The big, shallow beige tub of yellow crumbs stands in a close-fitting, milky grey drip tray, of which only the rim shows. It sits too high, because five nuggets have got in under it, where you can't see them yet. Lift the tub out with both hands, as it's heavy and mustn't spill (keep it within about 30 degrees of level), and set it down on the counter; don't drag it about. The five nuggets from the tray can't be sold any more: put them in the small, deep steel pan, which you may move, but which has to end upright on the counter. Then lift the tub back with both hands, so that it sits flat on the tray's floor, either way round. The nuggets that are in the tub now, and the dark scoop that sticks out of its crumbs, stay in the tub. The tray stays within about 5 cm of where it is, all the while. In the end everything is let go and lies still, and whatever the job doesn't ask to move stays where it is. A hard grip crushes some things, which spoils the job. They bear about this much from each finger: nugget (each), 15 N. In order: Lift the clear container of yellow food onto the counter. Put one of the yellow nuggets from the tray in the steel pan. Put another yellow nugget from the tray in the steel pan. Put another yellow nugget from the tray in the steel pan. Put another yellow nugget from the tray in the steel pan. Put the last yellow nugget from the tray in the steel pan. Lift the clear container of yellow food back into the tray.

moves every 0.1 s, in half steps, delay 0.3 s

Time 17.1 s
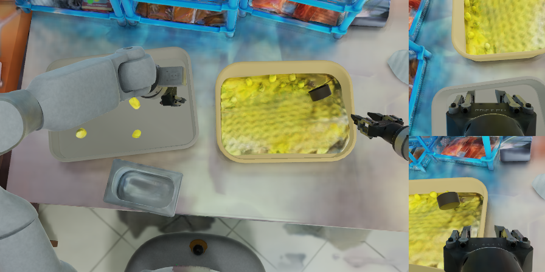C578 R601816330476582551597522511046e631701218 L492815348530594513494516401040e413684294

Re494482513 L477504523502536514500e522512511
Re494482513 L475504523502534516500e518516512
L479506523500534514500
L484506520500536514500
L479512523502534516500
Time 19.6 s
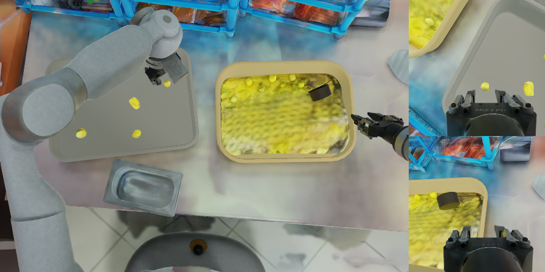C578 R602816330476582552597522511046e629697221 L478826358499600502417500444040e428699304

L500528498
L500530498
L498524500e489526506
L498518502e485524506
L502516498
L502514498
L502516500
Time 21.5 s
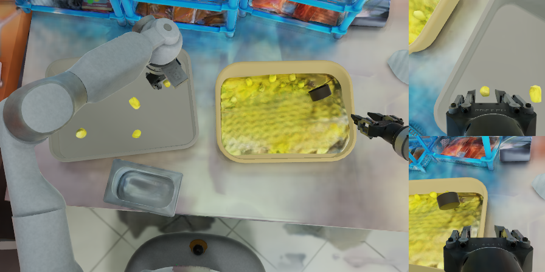C578 R602816330476582552597522511046e629697221 L478835358499600502417500443038e426707306

L500500500500500500494
L500500500500500500494
L500500500500500500494
L500500500500500500494
L500500500500500500494
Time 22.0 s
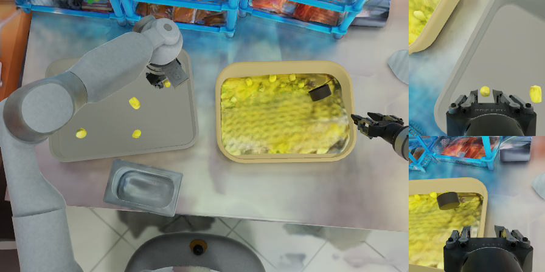C578 R602816330476582552597522511046e629697221 L478835358499600502417500444029e426707306

L500500500500500500494
L500500500500500500494
L500500500500500500494
L500500500500500500495
L500500500500500500495
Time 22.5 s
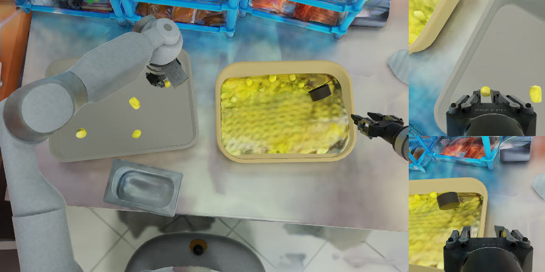C578 R602816330476582552597522511046e629697221 L478835358499600502417500444019e426707306

hold
L499468496500500500507
L499436494
L501418490
L499422478
L496426468e461460479
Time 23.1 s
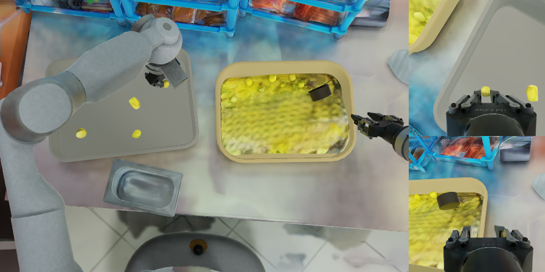C578 R602816330476582552597522511046e629697221 L477831357499600502418500443018e424705305

L498426466e461462477
L501456478
L505486489
L501502494
L499502496
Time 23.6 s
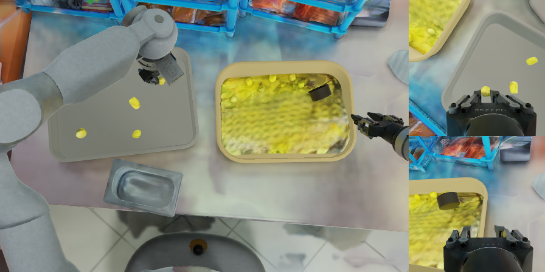C578 R602816330476582552597522511046e629697221 L476812353499600502418500443018e417694300

L499502496
hold
hold
hold
hold
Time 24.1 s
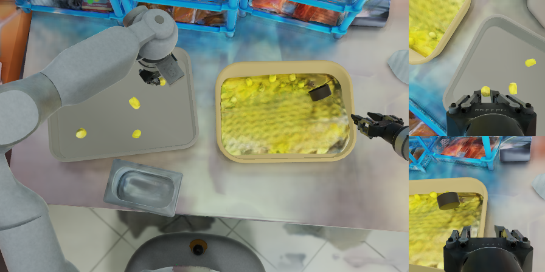C578 R602816330476582552597522511046e629697221 L477811352499600502417500444018e417693299

L501500492500504500500e498498498
L506500465499512504500e497490494
L509496430497522508500e499478490
L509494396495532511500e498468486
L503492370496542513500e495462480
L491494352496548517500e495458478
L480492343496550519500e497458476
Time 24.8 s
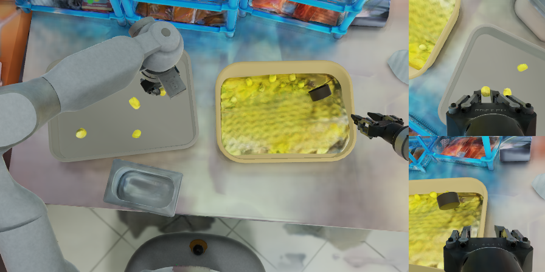C578 R602816330476582552597522511046e629697221 L477811342495600501412496452018e416690298

L468490343496552519500e497458474
L457490352496550517500e496460472
L449490368496546517500e495462474
L448490392498540514500e495470476
L457492419499530510500e496476482
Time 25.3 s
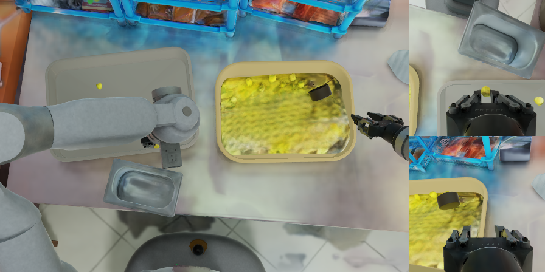C578 R602816330476582552597522511046e629697221 L471809307481598504402482492018e415680292

L473494451499518506500e496484488
L489496481500508502500e497494494
hold
hold
L502498504
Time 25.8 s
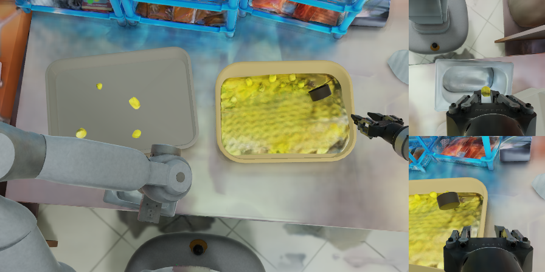C578 R602816330476582552597522511046e629697221 L460807286473596508405473517018e415675289

L502498504
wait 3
L495532507e506520515
L479602513500498500500e519564550
L460656505e527602569
L459634491e521590554
L479562491e511542523
L496514499
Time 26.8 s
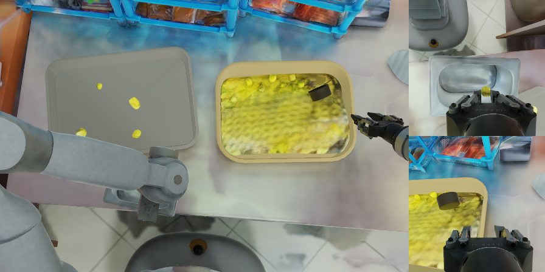C578 R602816330476582552597522511046e629697221 L458820289475596510405473518018e416681293

hold
hold
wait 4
L500500500500502500522
L500498500500502500522
L500496498500500500516
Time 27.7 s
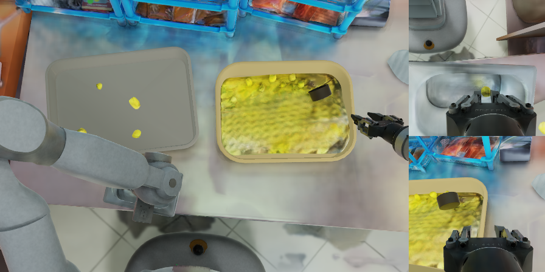C578 R602816330476582552597522511046e629697221 L454832288474596509405473517018e418691299

L502494498
L509454495
L517416494
L524402497
L522404495
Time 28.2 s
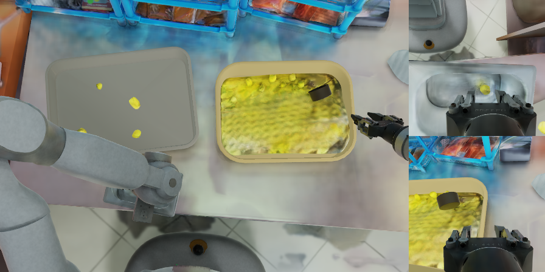C578 R602816330476582552597522511046e629697221 L455830287473596508405472517039e418689298

L522404497
L522404497
L514444498
L506484501
hold
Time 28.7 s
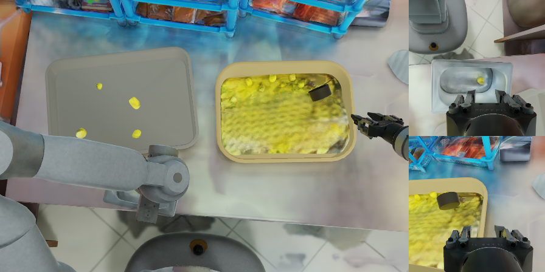C578 R602816330476582552597522511046e629697221 L459806286473596508405472516039e413676289

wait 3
L502502504498498498500e498504502
L513512523497488494500e497512508
L527526555496472488500e496522515
L531536587496460482500e493532521
L527544615497450480500e489538522
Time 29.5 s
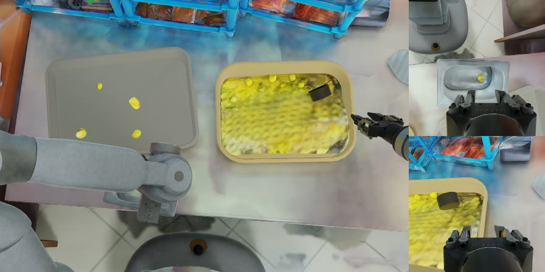C578 R602816330476582552597522511046e629697221 L461802287474596507405474516039e411674286

L512552638499444480500e489544524
L492556654504444481500e489546524
L466556660506446485500e489546522
L451554652509450489500e488544520
L441546637509456493500e490540515
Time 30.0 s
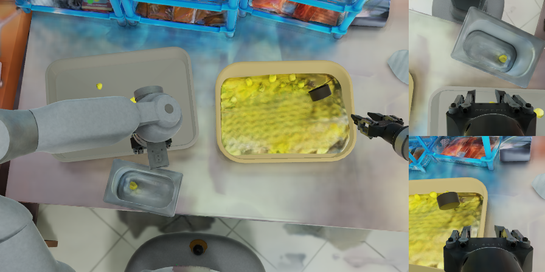C578 R602816330476582552597522511046e629697221 L468814311490599497403489479039e409682291

L445534608509468495500e493530511
L461518570508480497500e495516505
L482506529504492499500e498506502
L497500510
L499500504
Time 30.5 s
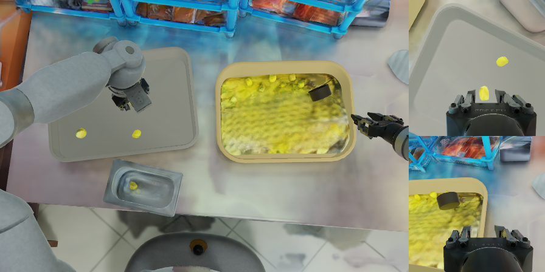C578 R602816330476582552597522511046e629697221 L457825342498600501416499446039e407691295

L499500504
L499500504
L499500504
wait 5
L500516500
L502528500
L500530498
L500522502
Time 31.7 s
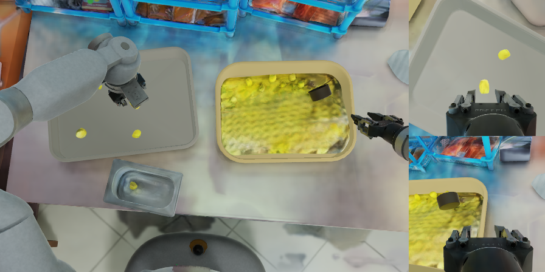C578 R602816330476582552597522511046e629697221 L456826344499600502417500444039e407692296

L500518502
L500516500
L500516500
L500514500
L500514500
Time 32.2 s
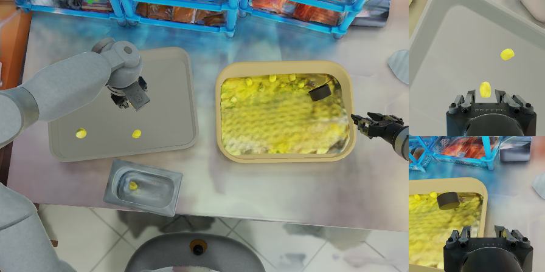C578 R602816330476582552597522511046e629697221 L456832344499600502417500444039e408696298

L500510500
L500504500
hold
hold
hold
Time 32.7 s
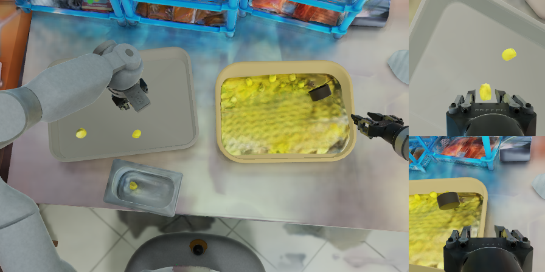C578 R602816330476582552597522511046e629697221 L456836344499600502417500444039e409698299

hold
L500500500500500500495
L500500500500500500495
L500500500500500500494
L500500500500500500494
L500500500500500500494
L500500500500500500494
L500500500500500500494
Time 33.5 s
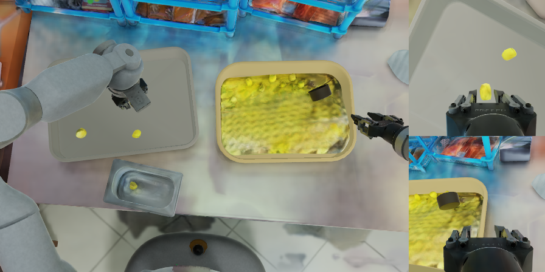C578 R602816330476582552597522511046e629697221 L456836344499600502417500444034e409698299

L500500500500500500494
L500500500500500500494
L500500500500500500494
L500500500500500500494
L500500500500500500495
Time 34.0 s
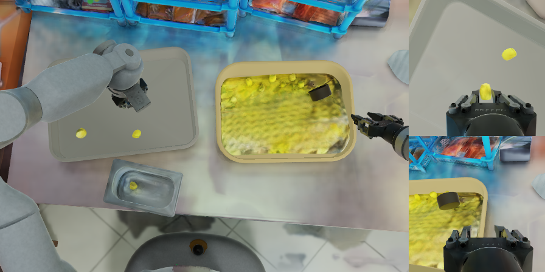C578 R602816330476582552597522511046e629697221 L456836344499600502417500444024e409697299

L500500500500500500495
L501454496500500500507
L501408492
L506386487
L509392475
L510394468
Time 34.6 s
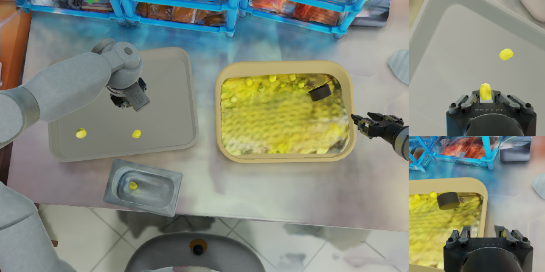C578 R602816330476582552597522511046e629697221 L456830344498600502418500443023e407694297

L510392468
L507438479
L505482489
L499504490
L499502494
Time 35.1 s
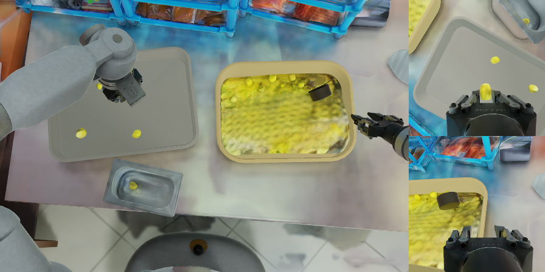C578 R602816330476582552597522511046e629697221 L457803340498600503418500443023e402680287

L499502494
L499502494
L499502496
hold
hold
hold
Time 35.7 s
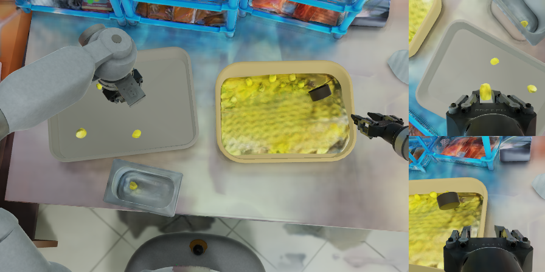C578 R602816330476582552597522511046e629697221 L457802339499600503417500444023e401679285

L499504490498502498500e492504499
L496512468498512496500e473512491
L496524438497526492500e449522482
L506530406494536489500e432530473
L515528381494544485500e421540464
L525522366497552480500e413548455
L534514356499554478500e412552447
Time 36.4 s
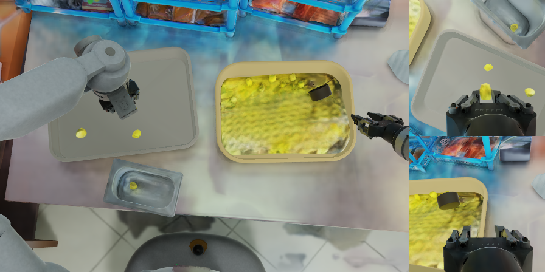C578 R602816330476582552597522511046e629697221 L456805330502600501411502454023e393683282

L540504356501552478500e422554444
L541496368505550477500e430552443
L540490386507544479500e443546447
L533488411506532483500e460536457
L521490445505518489500e476522473
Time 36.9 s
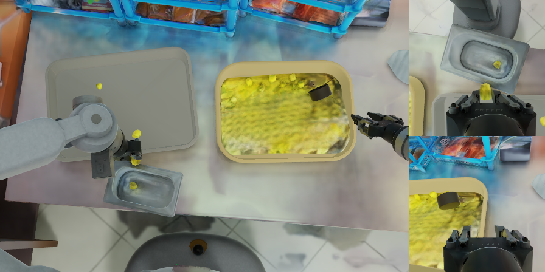C578 R602816330476582552597522511046e629697221 L460809298518598496402518497023e373695271

L509494479503508496500e491508489
L504496498
L502498504
L502498502
L502498502
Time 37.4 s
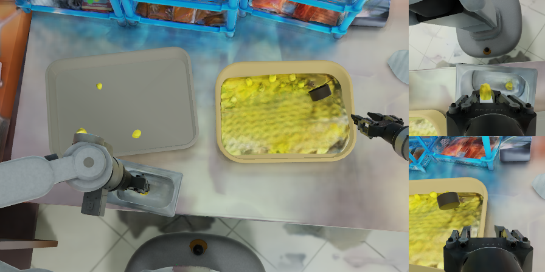C578 R602816330476582552597522511046e629697221 L465808283527596496405527517023e366702264

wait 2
L508530503498498500500e518496528
L524600501498496502500e557496583
L531658490e590512621
L525636477496502501500e580524601
L508564485e536516544
L498516500
L497502504
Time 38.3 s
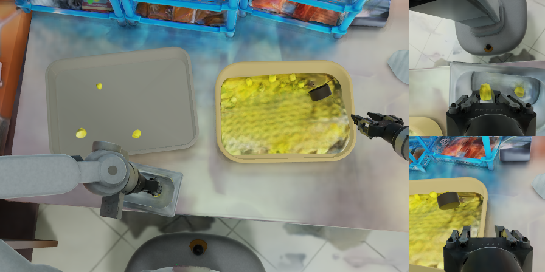C578 R602816330476582552597522511046e629697221 L472828282528596496406528517023e376702278

L498502502
L498502502
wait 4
L498500500500500500522
L498498500500500500522
L498496500500500500516
L498494500500500500505
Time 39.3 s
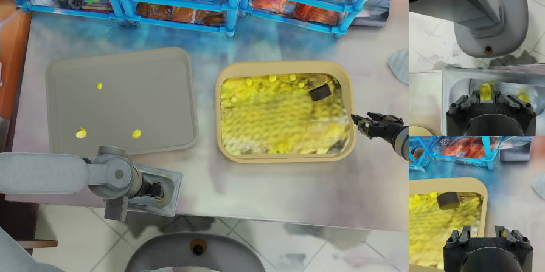C578 R602816330476582552597522511046e629697221 L472833281528596495406528517026e379704282

L492458499
L488422500
L490406501
L492404501
L492406501
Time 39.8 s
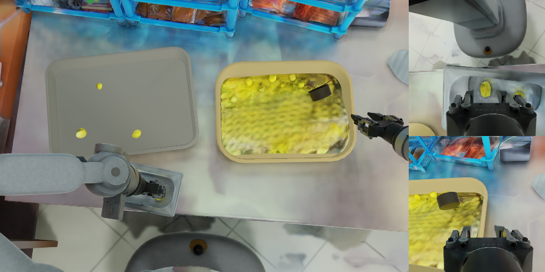C578 R602816330476582552597522511046e629697221 L470827282527596495405527516045e377701279

L490406503
L488408504
L491406505
L496444502
L501482506
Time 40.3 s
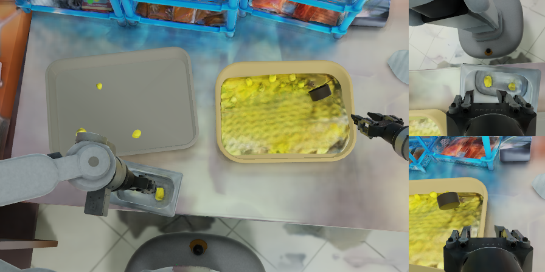C578 R602816330476582552597522511046e629697221 L467803282527596495405528516045e368694264

hold
hold
L499504508e502496504
L494520531502500502500e512488513
L482540563504496503500e525476525
L465562585503496506500e536466532
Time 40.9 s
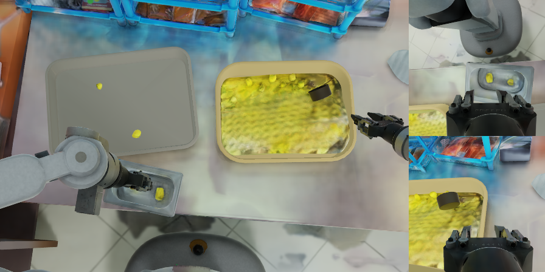C578 R602816330476582552597522511046e629697221 L466794283528596496406528517045e366692258

L438578601505496509500e546462540
L411586606506498513500e554460543
L386586599505502520500e560462545
L367580594505506524500e562468546
L361564579503508524500e560472541
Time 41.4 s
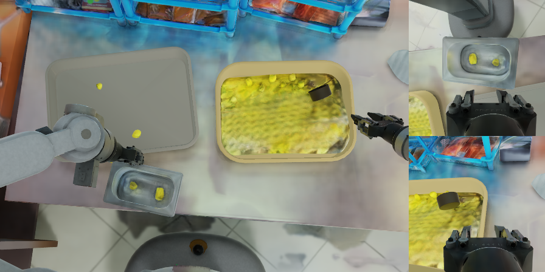C578 R602816330476582552597522511046e629697221 L457808302523597501404522518045e374685265

L369546559501508522500e553478534
L393528544500508518500e542484525
L431514525500504512500e526492515
L471504510e511498507
L494502501
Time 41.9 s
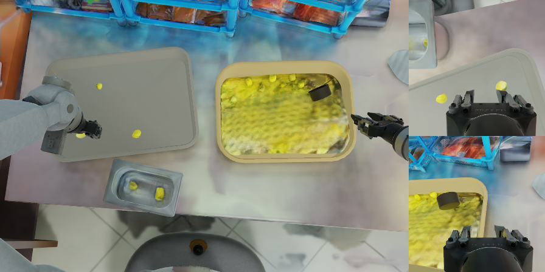C578 R602816330476582552597522511046e629697221 L425825322504600503403504526045e388677275

hold
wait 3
L500516498
L500528498
L502528498e523504523
L502522502e529498520
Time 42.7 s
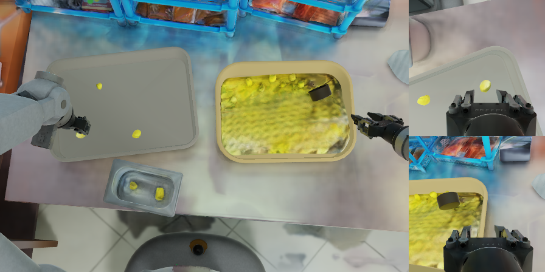C578 R602816330476582552597522511046e629697221 L419826324500600502404500527045e392677277

L498518500
L498516498
L500514500
L500514502e522500515
L502514502e526498517
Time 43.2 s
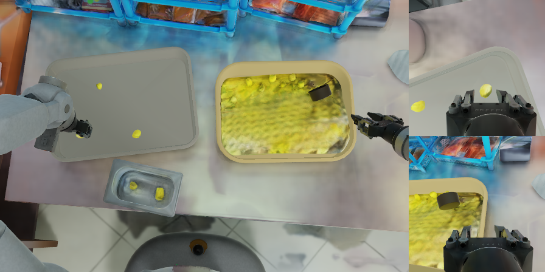C578 R602816330476582552597522511046e629697221 L419832323500600502404500527045e396678282

L498510502
L498506500
hold
hold
hold
